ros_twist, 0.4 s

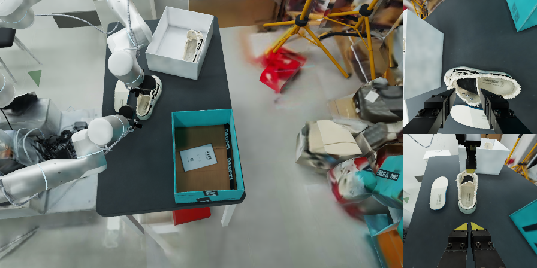R 667 -176 112, 15 56 -81, 97 -26 0, 2. L 717 0 144, 10 35 -93, -24 -90 -37, 45. Camera 937 -920 1392, 3 46 -89, 100 -7 0

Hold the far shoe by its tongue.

right_twist: {linear: {x: 0.000, y: 0.000, z: 0.000}, angular: {x: 0.00, y: 0.00, z: 0.00}}
right_gripper: {position: 0.002}
left_twist: {linear: {x: -0.009, y: -0.007, z: -0.007}, angular: {x: 0.00, y: 0.00, z: -0.01}}
left_gripper: {position: 0.045}
